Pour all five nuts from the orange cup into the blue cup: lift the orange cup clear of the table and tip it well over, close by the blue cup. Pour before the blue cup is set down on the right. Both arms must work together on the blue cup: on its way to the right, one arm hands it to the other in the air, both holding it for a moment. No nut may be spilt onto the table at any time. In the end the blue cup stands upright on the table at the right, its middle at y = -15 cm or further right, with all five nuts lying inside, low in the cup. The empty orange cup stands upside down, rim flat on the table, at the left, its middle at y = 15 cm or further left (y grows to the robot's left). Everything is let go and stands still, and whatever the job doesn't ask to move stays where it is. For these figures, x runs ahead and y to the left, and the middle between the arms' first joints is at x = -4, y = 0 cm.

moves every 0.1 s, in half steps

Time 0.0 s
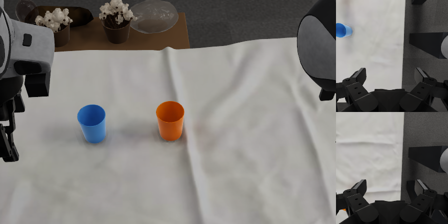C552 R564656366501600498509498400085e576569251 L440654359499600500509500400085e451569241

R493510510500500506500
R483522521501502512500
R474538537499502520500
R469546548497500522500
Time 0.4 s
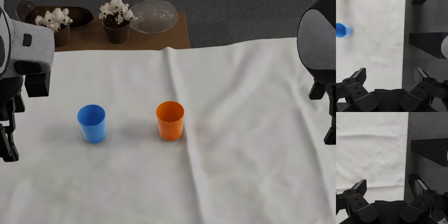C552 R560661371491600498508499400085e577566257 L440654359499600500509500400085e451569241

R467542550499500524500
R467540548499502524500
R466540544499502524500
R467544548499502524500
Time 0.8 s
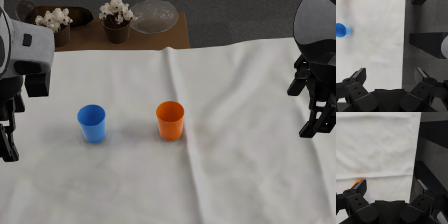C552 R553670381474597498507499400085e578562272 L440654359499600500509500400085e451569241

R478528531499502514500
R478526529499500514500
R470528536501500520500
R467546552499502526500
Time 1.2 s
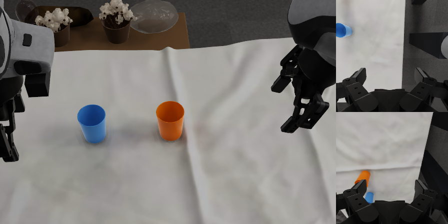C552 R548676388461592498506500400085e577561284 L440654359499600500509500400085e451569241

R484536535499502514500
R478524533501502516500
R468522536501502522500
R467546548499502526500
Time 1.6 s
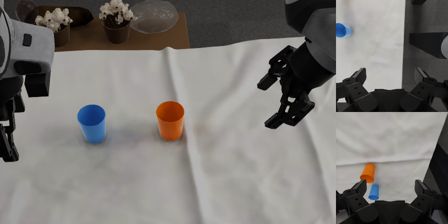C552 R543683395449586498504500400085e574562297 L440654359499600500509500400085e451569241

R484538535499500512500
R478524531501500514500
R468522534501502522500
R467546548499502526500
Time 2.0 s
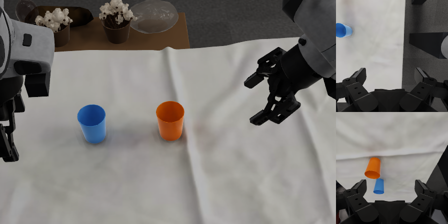C552 R537690402438579499503500400085e570565310 L440654359499600500509500400085e451569241

R484540535499500514500
R478524531499500516500
R468520534501502522500
R464546546499502526500
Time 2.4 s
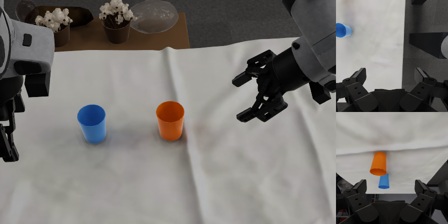C552 R532697409428569499502500400085e567571323 L440654359499600500509500400085e451569241

R480542531499502514500
R474526529501500514500
R466520530501502520500
R458546540499502526500
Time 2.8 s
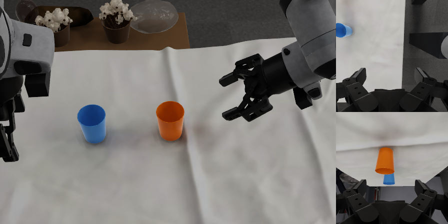C552 R526704416419559499501500400085e565578334 L440654359499600500509500400085e451569241

R479544527499502514500
R477524519501502512500
R471508514503502514500
R467526514501500516500
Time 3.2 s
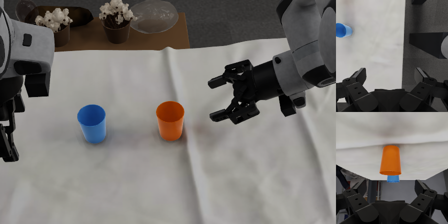C552 R520709419414551500500500400085e565585343 L440654359499600500509500400085e451569241

R479536513499500512500
R483520515501500510500
R487506511
R488508505
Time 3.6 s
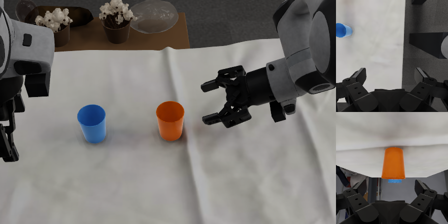C552 R517713421411546500500500400085e565591348 L440654359499600500509500400085e451569241

R488512503
R488512503
R486512503
R488512503
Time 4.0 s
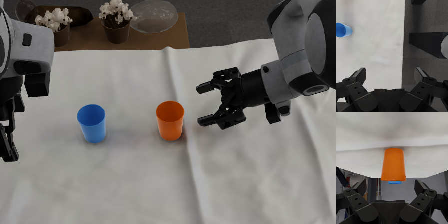C552 R514715422411546500500500400085e564592349 L440654359499600500509500400085e451569241

R490510503
R496506502
hold
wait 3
R490506499498502500500
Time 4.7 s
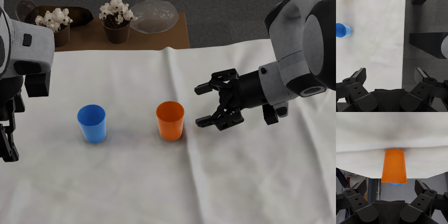C552 R513716422411546500499500400085e563593349 L440654359499600500509500400085e451569241

R482510499
R464520496
R456524498498500500500
R464520500
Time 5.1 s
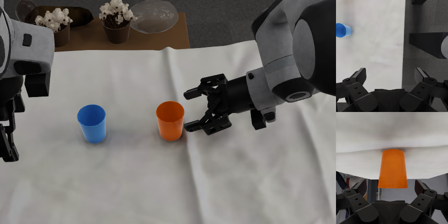C552 R506720421411546500499498400085e561595350 L440654359499600500509500400085e451569241

R474516499
R480510501498502500500
R478510499
R478512499
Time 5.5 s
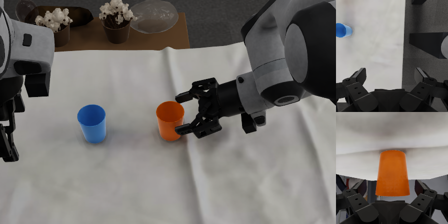C552 R502723421411546500498497400085e559597352 L440654359499600500509500400085e451569241

R484508499
R490504501
R490506501
R488506501
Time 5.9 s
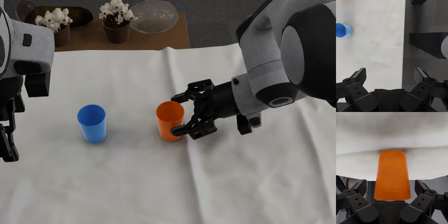C552 R499724421411545500498497400085e558598352 L440654359499600500509500400085e451569241

R486508499
R490506501
R494502500500500500460
R498502500498500500460
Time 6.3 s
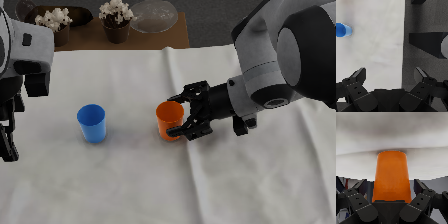C552 R498725421411546500498497400078e557599352 L440654359499600500509500400085e451569241

R498500500498500500460
R498500500500500500460
R498500500500498500460
R500500500500500500460
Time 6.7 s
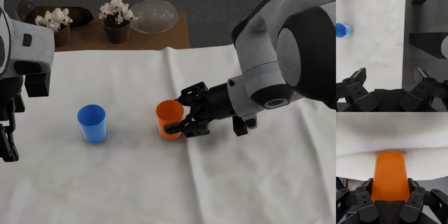C552 R498725421411546500498497400059e557599352 L440654359499600500509500400085e451569241

R500500500500500500460
R500500500500500500460
hold
R500488498
R500478498
R500448498
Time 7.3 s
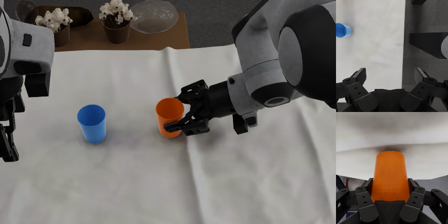C552 R497722421411545500498497400059e558597351 L440654359499600500509500400085e451569241

R500428498502500500490
R500416496
R502422494
R502450494500498498490
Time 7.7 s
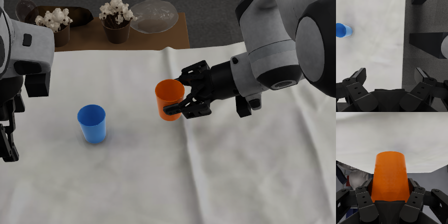C552 R497706421411545501498499400059e559587344 L440654359499600500509500400085e451569241

R502470496
R500490496
R500496496
hold
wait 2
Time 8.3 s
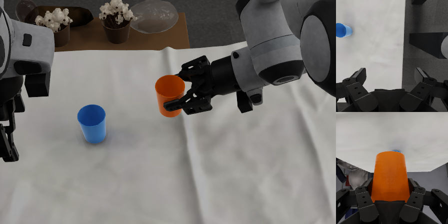C552 R497704421411546501499499400059e560585342 L440654359499600500509500400085e451569241

hold
hold
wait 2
R492498496496502500490 L498504508502500496500
R484498493490506501490 L497510518502498492500
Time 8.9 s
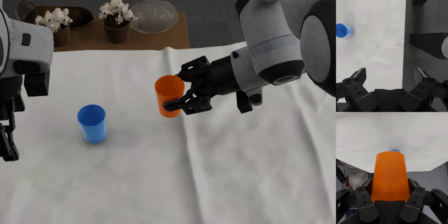C552 R497703420411546500498496400059e559585342 L440654359500600501509500400085e451568242

R467494486480510499490 L494524540503496482500
R455492482472514500490 L495532556505496476500
R449490483470514500490 L494536566508496472500
R453492485470516500490 L493534564509496473500
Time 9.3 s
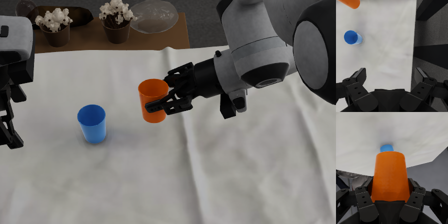C552 R487702416411546499488475404059e557584340 L438661370517598505513503401085e447564254

R473496491482510499490 L496520540505498482500
R471496490482510499490 L496520542503498482500
R463496488474514499490 L499522552507496476500
R467498490482508499490 L494524544505498482500
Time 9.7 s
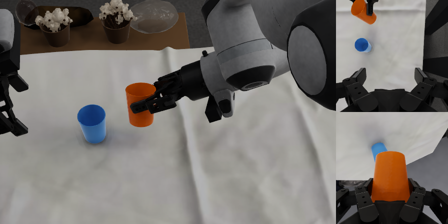C552 R481701414411546499481460410059e555583338 L437666380531594510516505401085e443562265

R463500490482510499490 L494530544503498482500
R464498494474514501490 L503520554507496476500
R470500492482510501490 L493520546505496482500
R464504492480510499490 L490530545505498484500
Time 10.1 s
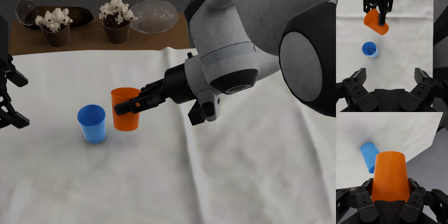C552 R474701411411546498474447419059e552583337 L436671389543589513519505402085e441561279

R460504494474514499490 L501522554507496478500
R466504496482508501490 L494520544505496480500
R464504496482510499490 L492528544503498482500
R464504496474514499490 L501520554507496476500
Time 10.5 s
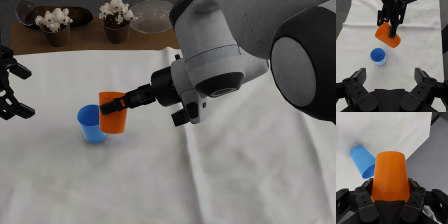C552 R467701410411546498468434432059e550584338 L435675398556581518523506403085e441563292

R468506496482508499490 L494520542507498482500
R462508496482508501490 L496532542505498484500
R466508500476512501490 L510520544507496480500
R468508498480510501490 L506524542505498480500
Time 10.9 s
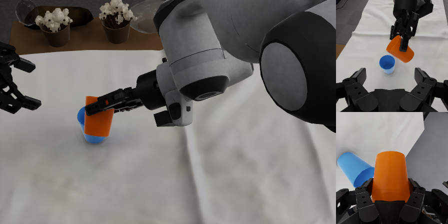C552 R460702408411546496464424446059e547586338 L435681407566572523527507404085e440567305

R470506498484508499490 L508528530503498486500
R476504499486508499490 L517514523503498488500
R478506501488506501490 L519512517503498488500
R480506501490506501490 L511516513503498490500
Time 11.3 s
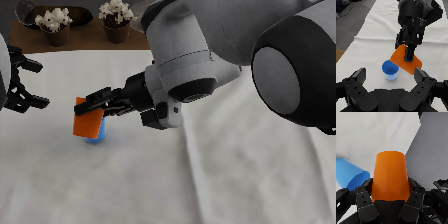C552 R455703407411546496461419455059e545587339 L438685411571565525529506404085e440570312

R484506501492506500490 L507514514504498492500
R488504501494504500490 L509508510502500494500
R488504501494504500490 L511506509502500494500
R488506503492504500490 L510508507
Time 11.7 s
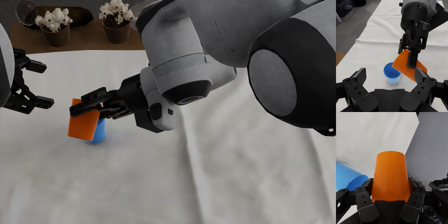C552 R453704407411545496460417461059e544588339 L439687413574562527530506405085e440572316

R486504503492504500490 L512510505502500494500
R488502501 L510506505
R494502502 L502504504
R498504502
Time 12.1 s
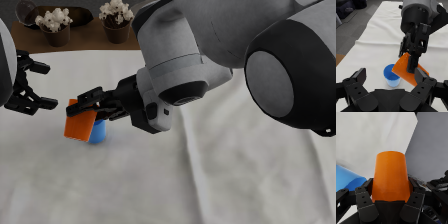C552 R451704407411545496459416464059e544589340 L441688413575560527530506405085e440573317

R498502502
R498502502
hold
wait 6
R498500502494504498490
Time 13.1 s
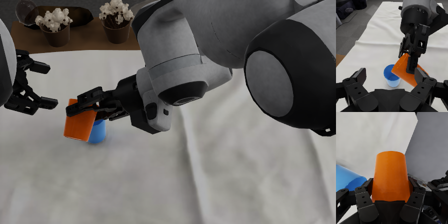C552 R451704407411545496459416465059e544589340 L441688413575560527530506405085e440573317

R498500502488508499490
R494500502478512499490
R492500500470514500490
R490502501468516498490
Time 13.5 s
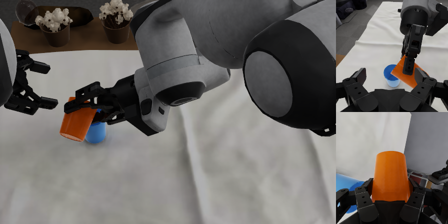C552 R450704407411545497456412485059e543590340 L441688413575560527530506405085e440573317

R490500501466516498490
R492500504466516498490
R496502508468516498490
R501502512468516500490
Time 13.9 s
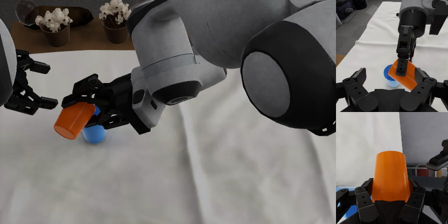C552 R448705409411545497455412513059e543591341 L441688413575560527530506405085e440573317

R499502510466516500490
R499500512466514504490
R499502514468514508490
R503502514467514512490
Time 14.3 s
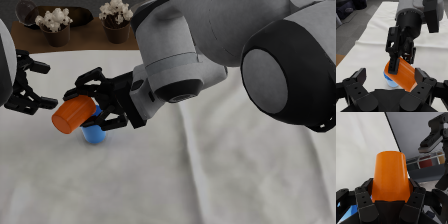C552 R448705411409541497461417540059e544593343 L441688413575560527530506405085e440573317

R503502514467512512490
R503500512469510514490
R503498512469510514490
R505500510467510516490
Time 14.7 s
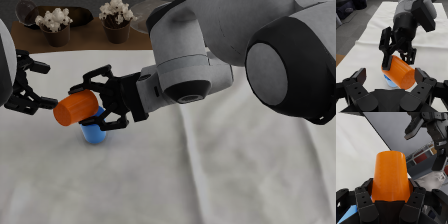C552 R449705414405531496474426562059e546597348 L441688413575560527530506405085e440573317

R505500512469508518490
R505498512469508520490
R507498512467506520490
R507498510467504518490
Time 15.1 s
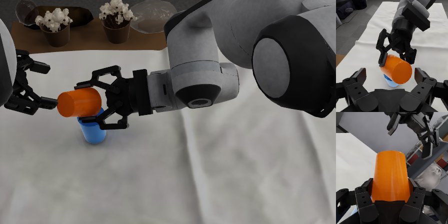C552 R450705416401516496487441580059e550603353 L441688413575560527530506405085e440573317

R507498510467504516490
R502498506467504512490
R500498504464502510490
R498496504464500508490
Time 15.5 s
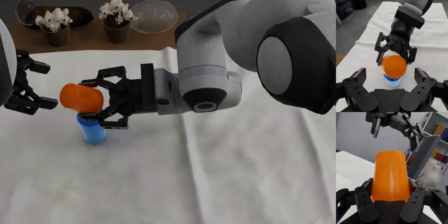C552 R451705418400506497495463593059e552607356 L441688413575560527530506405085e440573317

R498496504464500506490
R500496500474500503490
R498496498484500501490
R500498498492500500490
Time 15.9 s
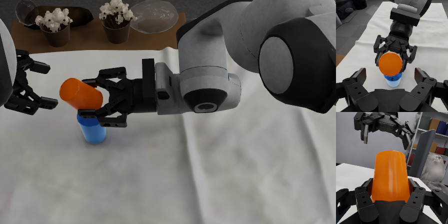C552 R451704418400503497496479598059e553609357 L441688413575560527530506405085e440573317

hold
hold
hold
hold
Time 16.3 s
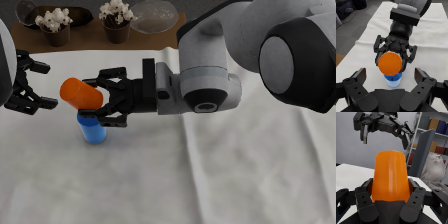C552 R451704418400503497496479598059e553609357 L441688413575560527530506405085e440573317

hold
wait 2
L508506504
L516512507
L527520511
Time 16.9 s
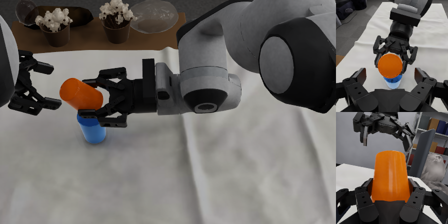C552 R451704418400503497496479598059e553609357 L443689414576560527530506405085e440573318

L525522511
L521518509500498500500
L514512507
L512508505
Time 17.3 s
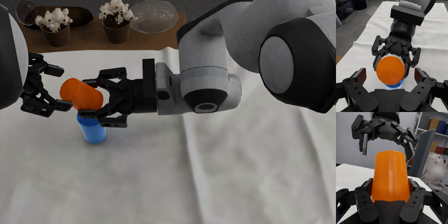C552 R451704418400503497496479598059e553609357 L447693416576559527530505405085e441575320

L508506504
L508508504
L508508504
L512510505
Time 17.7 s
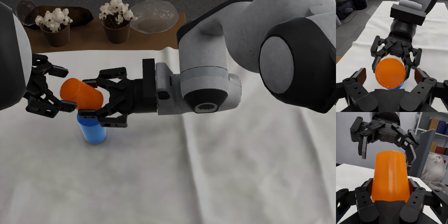C552 R451704418400503497496479598059e553609357 L449694416576559527530505405085e442575321

L510508505
L504506504500500500460
L500502502500500500460
L500500500500500500460
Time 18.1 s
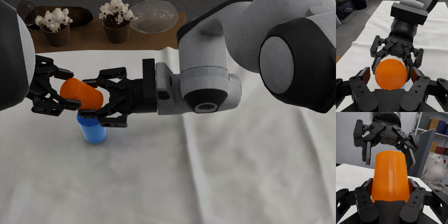C552 R451704418400503497496479598059e553609357 L450695417576559527530505405067e442576322

L500500500500500500460
L500500498500500500460
L500500500500500500460
L500500500500500500460
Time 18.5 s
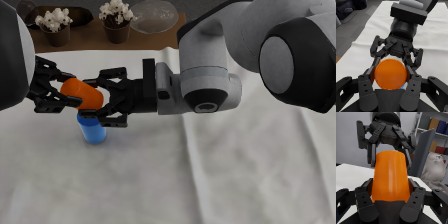C552 R451704418400504497496479598059e553609357 L450695417576559527530505405052e442576322

R498500498500498500526 L500500500500500500460
R500500498500498500526
R510498499500500500526 L486498499
R522500503500500500520 L470494500
